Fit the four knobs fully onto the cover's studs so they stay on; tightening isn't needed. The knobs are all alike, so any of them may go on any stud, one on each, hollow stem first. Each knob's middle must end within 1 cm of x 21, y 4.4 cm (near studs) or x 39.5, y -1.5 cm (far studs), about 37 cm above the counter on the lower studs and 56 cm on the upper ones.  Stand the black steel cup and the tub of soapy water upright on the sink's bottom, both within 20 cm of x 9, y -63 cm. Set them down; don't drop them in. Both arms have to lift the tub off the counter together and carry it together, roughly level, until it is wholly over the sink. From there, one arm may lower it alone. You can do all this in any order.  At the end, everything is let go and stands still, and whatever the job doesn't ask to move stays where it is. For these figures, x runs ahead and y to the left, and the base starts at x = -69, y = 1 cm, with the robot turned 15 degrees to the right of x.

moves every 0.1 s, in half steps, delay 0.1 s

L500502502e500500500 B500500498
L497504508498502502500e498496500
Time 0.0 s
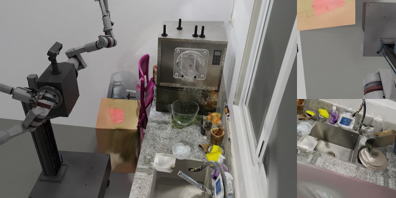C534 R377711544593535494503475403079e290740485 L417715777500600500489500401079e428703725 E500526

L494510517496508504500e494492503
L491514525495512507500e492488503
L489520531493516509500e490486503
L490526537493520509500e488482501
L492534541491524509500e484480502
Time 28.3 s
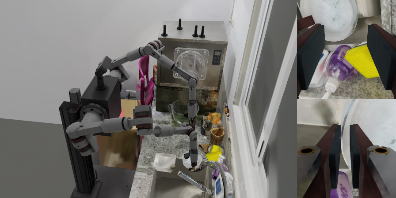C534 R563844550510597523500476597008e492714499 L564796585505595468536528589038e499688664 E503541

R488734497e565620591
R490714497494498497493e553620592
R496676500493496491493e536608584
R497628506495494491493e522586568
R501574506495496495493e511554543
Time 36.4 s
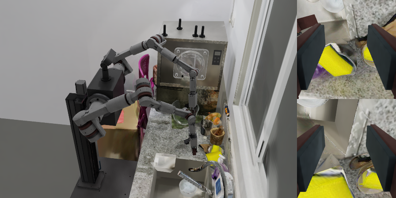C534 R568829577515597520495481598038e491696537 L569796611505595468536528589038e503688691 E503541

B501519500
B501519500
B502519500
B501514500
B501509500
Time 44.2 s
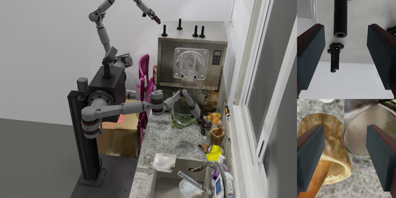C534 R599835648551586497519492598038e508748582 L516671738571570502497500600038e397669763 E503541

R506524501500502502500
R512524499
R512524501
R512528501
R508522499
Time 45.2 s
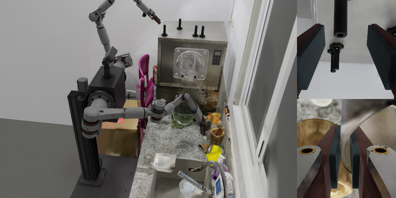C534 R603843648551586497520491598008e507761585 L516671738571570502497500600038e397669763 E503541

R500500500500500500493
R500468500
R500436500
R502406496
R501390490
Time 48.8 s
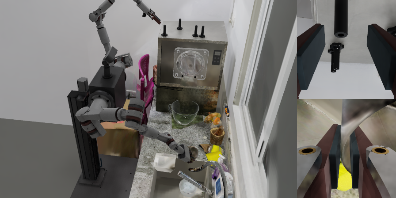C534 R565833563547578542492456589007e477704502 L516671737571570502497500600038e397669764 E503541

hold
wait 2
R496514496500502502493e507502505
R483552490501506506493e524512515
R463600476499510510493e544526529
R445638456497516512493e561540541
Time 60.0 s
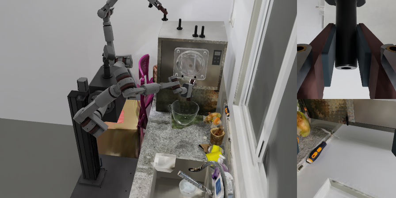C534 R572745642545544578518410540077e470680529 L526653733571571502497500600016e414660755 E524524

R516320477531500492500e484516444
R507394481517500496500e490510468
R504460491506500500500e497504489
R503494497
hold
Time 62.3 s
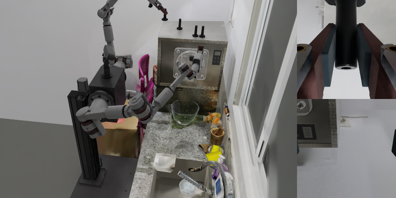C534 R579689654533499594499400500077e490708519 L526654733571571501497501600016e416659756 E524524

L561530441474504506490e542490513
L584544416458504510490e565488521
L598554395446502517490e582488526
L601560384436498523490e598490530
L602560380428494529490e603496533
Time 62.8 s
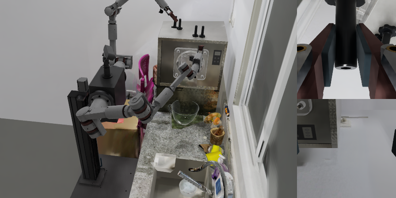C534 R579689655533499594499400500077e490708519 L546662712564572474497537593016e430657760 E524524

L597558383424490536490e609502533
L592554394424484544490e611508533
L586548409426482547490e605514534
L583540429430480546490e595520531
L575536449440478546490e582522528
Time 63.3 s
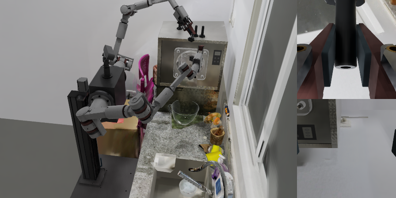C534 R579689655533499594499400500077e490708519 L571674684548558434464582545016e456658768 E524524

L565530465450480541490e569522522
L549522480463486532490e549518517
L529516491478492519490e530512510
L511508497492496506490e511504505
hold
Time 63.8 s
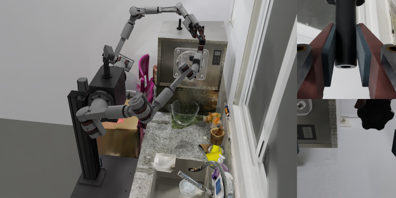C534 R579689655533499594499400500077e490708519 L584680677543545422437577510016e470663773 E524524

hold
hold
hold
R500494506499500489489
R501488513496500476489
R499484518495500472492
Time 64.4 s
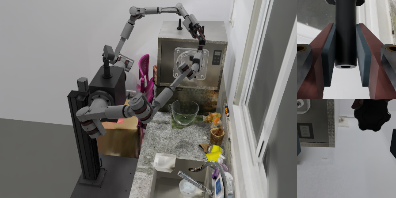C534 R579687655533498594490400501067e491709520 L584680677543545422437577510016e470663773 E524524

R498480522497500472500
R498478522497498472500
R500480523495498470500
R501482521495500472500
R499484518497500472500
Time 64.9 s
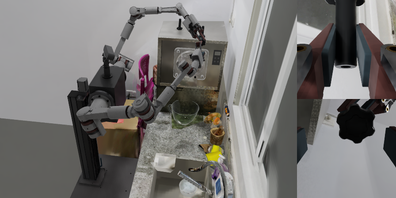C534 R579682660532493595466406505066e494712523 L584680677543545422437577510016e470663773 E524524

R502486517498500483500
R505488520
R503492513
R501498504
hold
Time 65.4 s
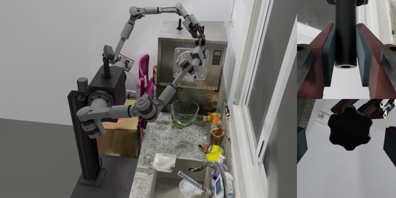C534 R580681664531492595457410506066e497713528 L584680677543545421437577510016e470663773 E524524

hold
R499496510500500500488
R503490521500500500488
R501494519500500500492
R502498517
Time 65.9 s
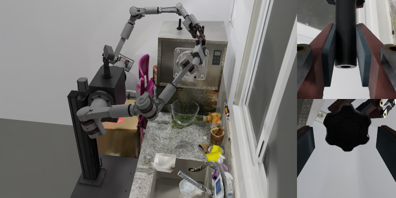C534 R581679667531492595457410506054e497713530 L584680677543545421437577510016e470663773 E524524

R505500520
R503500513500500500460
R499500504500500500460
R500500500500500500460
R500500500500498500460
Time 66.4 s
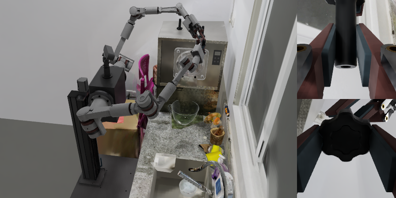C534 R581679669531492595458410506040e498712532 L584680677543545422437577510016e470663773 E524524

R500500500500500500460
R500500500500500500460
L500500500500500500524
L500500500500500500524
L500500500500500500520
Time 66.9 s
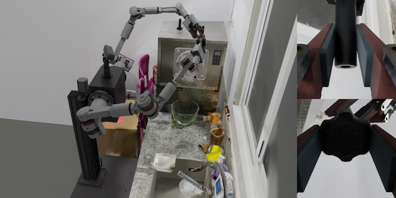C534 R581679669531492595457410506040e498712532 L584680677543545421437577509035e470663773 E524524

hold
hold
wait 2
R499474489 L490460524
R498448477 L477422550
R498462485 L487444534
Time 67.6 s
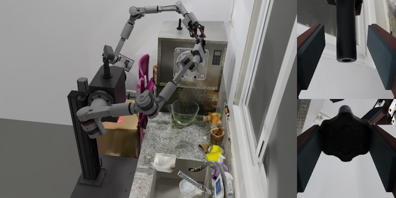C534 R581676668530492595457410506040e497711533 L582675680542545421437577510038e469662773 E524524

R499488496 L497486510
L500500500
hold
hold
R510522503499500504490e506512500
R531582514501502513490e524546504
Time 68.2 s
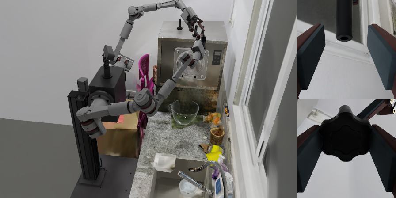C534 R581672666531492595457410506040e498714533 L581669683543544421438578509038e467662774 E524524

R555658527503502521490e543590509
R560722540503500530490e554632516
R551756550504500534490e550660521
R527764557505498536490e539674527
R501750558506498534490e522672526
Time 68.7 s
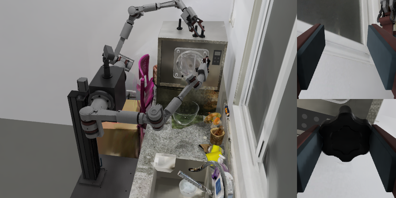C534 R595728676534498594482402504040e506741536 L581669683543544421438578509038e468662774 E524524

R484714554507500529490e506656526
R474662543509500523490e494624521
R479598526504498516490e493574513
R491538510502498507490e497528505
R499504502
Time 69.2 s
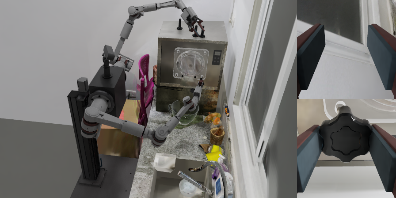C534 R590765686533499594501400499040e508770541 L581669683543544421438578509038e468662774 E524524

hold
hold
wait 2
L498502506505502497500e496500499
L490504522516504488500e485498502
L480506544529506477500e467496508
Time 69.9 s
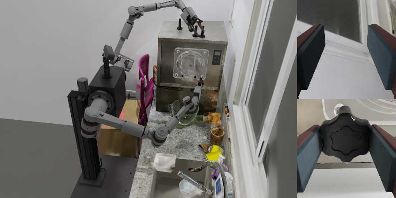C534 R590765686533499594501400499040e508770541 L580671685544547423440579515038e465662774 E524524

L470506567540510467500e452494510
L465506588549512461500e439494513
L459506609558512459500e430496515
L455504627566514461500e426498516
L453498643567512464500e423502517
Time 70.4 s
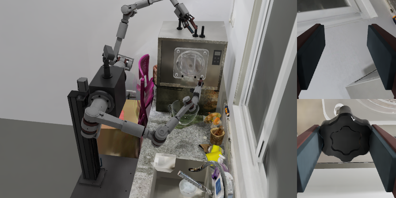C534 R590765686533499594501400499040e508770541 L571674706553562443469577555038e453661777 E524524

L452492653569510466500e419506518
L447490656567510472500e421510517
L445488649561508481500e428512516
L446486637553504487500e436512514
L451486615544502489500e445512513
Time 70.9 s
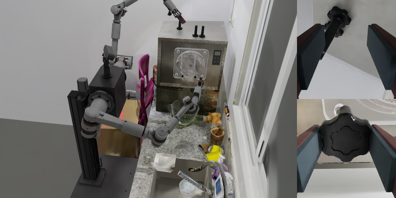C534 R590765686533499594501400499040e508770541 L558673746566572479492534594038e434662781 E524524

L461488587531502494500e458512510
L475492549517502498500e476506506
L491498518507500498500e491502502
L497500503
hold
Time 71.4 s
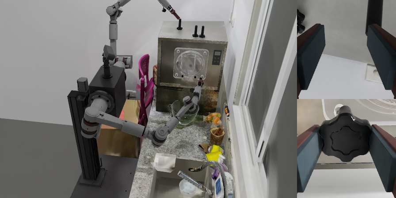C534 R590765686533499594501400499040e508770541 L551671762569572493494515599038e426664782 E524524

hold
hold
L494500517508502500500e494502500
L479496548526504496500e476508506
L475494556528504495500e471510509
L485496525513502497500e482506504
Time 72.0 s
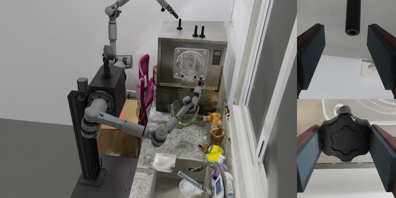C534 R590765686533499594501400499040e508770541 L548671769571571502496501600038e424665783 E524524

L495500505
hold
hold
hold
R501502504
R502502507
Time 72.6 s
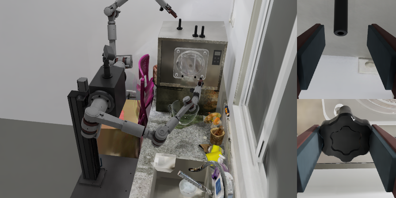C534 R590765686533499594501400499040e508770542 L547670770571570502496500600038e422666783 E524524

R504502507
R504502507
R502502507
R501502504
R503500505
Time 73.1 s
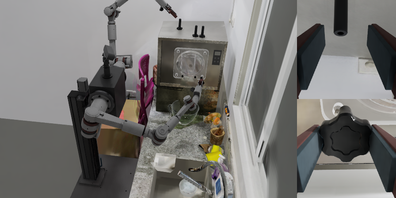C534 R591764688533499594500400499040e508770544 L547670770571570502496500600038e422666783 E524524

R503500505
R501500504
R501502504
R503502505
R503502505
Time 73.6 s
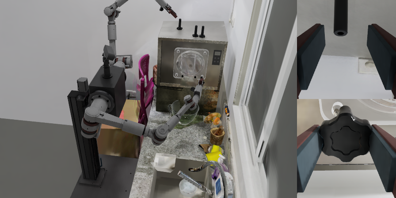C534 R592764689533499594500400499040e509770545 L547670770571570502496500600038e422666783 E524524

R501504504
R501504504
R503502505
R501500504
hold
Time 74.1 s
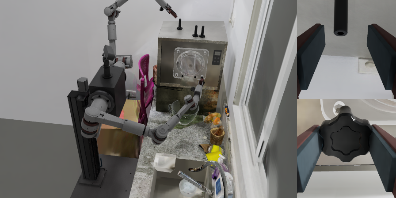C534 R593765690533499594500400499040e509771547 L547670770571570502496500600038e422666783 E524524

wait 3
R502504501
R502506501
R501506502
R501504502
hold
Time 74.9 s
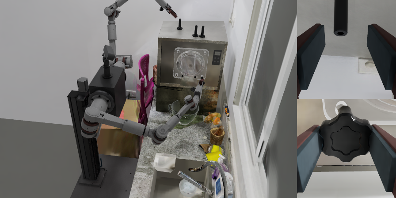C534 R593766690533499594500400499040e509772547 L547671770571570502496500600038e422666783 E524524

R502504501
R502506501
R502504501
R501504502
hold
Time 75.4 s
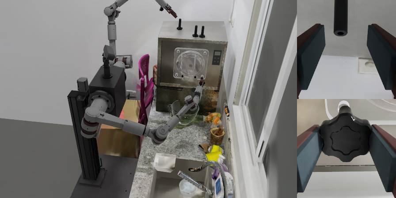C534 R593767690533499594500400499040e509772548 L547671770571570502496500600038e422666783 E524524

R501502502
R501500504
hold
R501500502
R503500505
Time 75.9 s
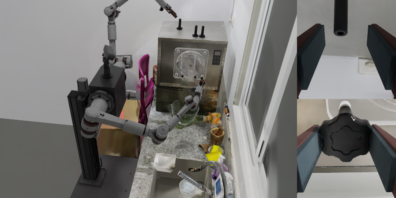C534 R594767691533499594500400499040e509773549 L547671770571570502496500600038e422666783 E524524

R501500504
R501500504
R501500504
R501498504
R501500504
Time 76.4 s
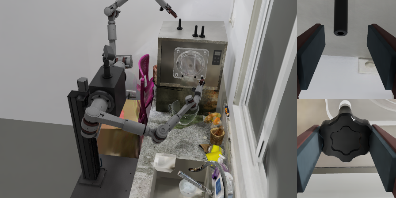C534 R594767692533499594500400499040e509773550 L547671770571570502496500600038e422666783 E524524

R500500506
R498500506
R498500506
R500500506
R500500506
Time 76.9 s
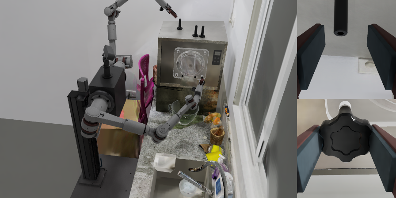C534 R594767693533499594500400499040e509773552 L547671770571570502496500600038e422666783 E524524

R500500506
R500500506
R498500506
R498500506
R500500506
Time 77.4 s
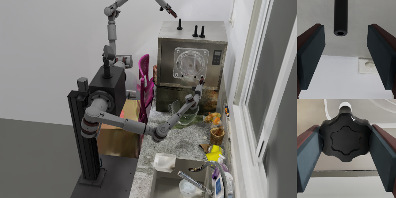C534 R594767695533499594500400499040e509772553 L547671770571570502496500600038e422666783 E524524

R500500506
R500500506
R500500506
R498500506
R498500506
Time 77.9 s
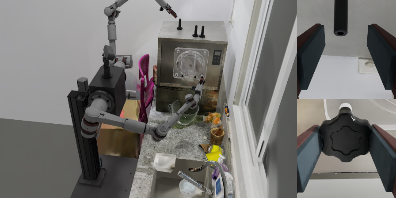C534 R595767696533499594500400499040e509772555 L547671770571570502496500600038e422666783 E524524

R500498506
R500500500
R500500500
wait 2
R499500502500500500514 L507510498
L513520497
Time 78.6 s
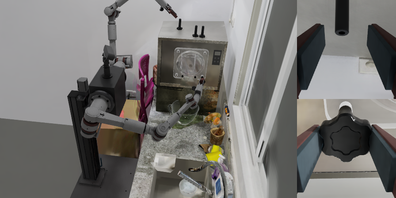C534 R595767696534499594500400499040e509772555 L548671769571570502497500600038e422666784 E524524

R499502502 L516524496
R500502500500500500492 L511520497
R499502502 L513520499
R501504504 L516522500
R500504506500500500507 L517524498
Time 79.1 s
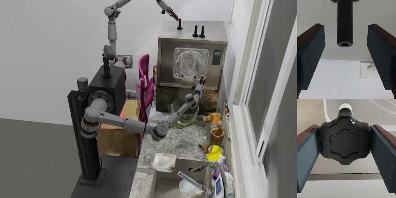C534 R595768697533499594500400499042e509772555 L551676769571570502497500600038e422666785 E524524

R501502504500500500507 L513520497
R499502496500500500526 L515518500
R499502487500500500523 L518520501
R498502485500500500515 L520522501
R499502487 L516518502
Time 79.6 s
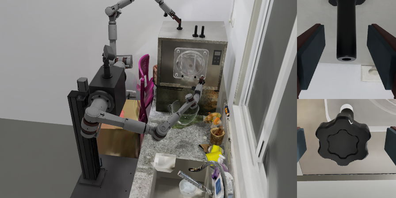C534 R595768697533499594500400499068e509773555 L556681769571570502497500600038e424666786 E524524

R500500494500500500508 L508510502500500500461
R501500498500500500508 L502502501500500500461
R500500500500500500506 L500500500500500500473
L500500500500500500485
L500500500500500500485
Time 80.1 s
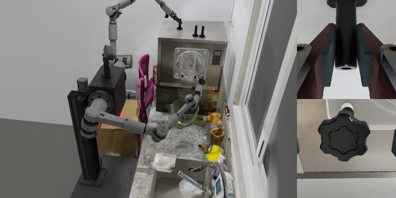C534 R594768696533499594500400499076e509772553 L557683769571570502497500600016e425666786 E524524

L500500500500500500485
hold
R497486481 L500474500
R494474461 L500448500
R493452440 L502418499
R490430427 L501398498
R492418428 L502390486
R493412434 L500390475
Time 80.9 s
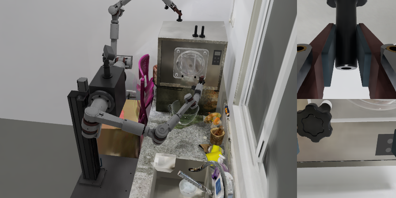C534 R592755682533499595501400498077e509765540 L556662770571571503496500600016e432662779 E524524

R496446462 L503438482
R501486488 L504486493
hold
hold
hold
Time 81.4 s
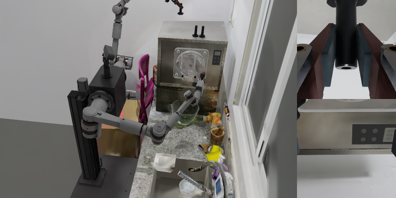C534 R592747676534499594500400499077e507756532 L557653766571570502497500600016e439659773 E524524

hold
R501474490e500484494
R497406464e494448476
R486330436e484406457
R468276415e471378445
R451270413e461376444
R445300426499504496500e458394454
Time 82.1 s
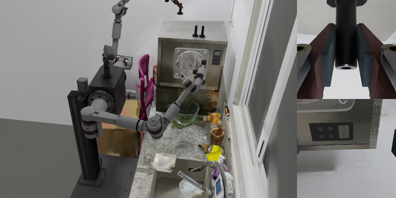C534 R586712663532499595502400498077e504740525 L556654767571570502496500600016e439659773 E524524

R459372452e468432471
R480448480e487472488
R497492495
hold
hold
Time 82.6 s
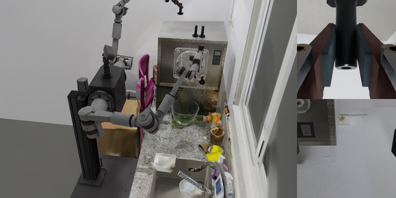C534 R579688654534499594499400499077e498726519 L557654766571570502497500600016e439659773 E524524

hold
L507504489496500501490e504500499
L522512462487502501490e512500501
L542526426475502502490e522500502
L557540393462502504490e531500502
L562552367452502508490e539500500
L561558346443502514490e545502501
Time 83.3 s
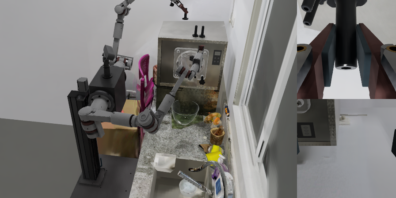C534 R579688654534499594499400499077e498726519 L566659748570570485497524597016e445659773 E524524

L556560335435498520490e551504501
L546558332431494527490e555504502
L537554336429490535490e558506501
L527548348427488541490e556508500
L523544365432486546490e553510502
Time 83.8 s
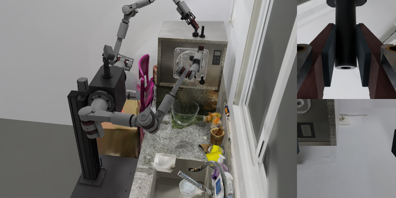C534 R579688654534499594499400499077e498726519 L580673700554560441476578557016e459660773 E524524

L519536387438484548490e549510501
L517530405445484544490e541510500
L514524429457486538490e534510503
L511518451469490531490e527508501
L507512473480494520490e515504500
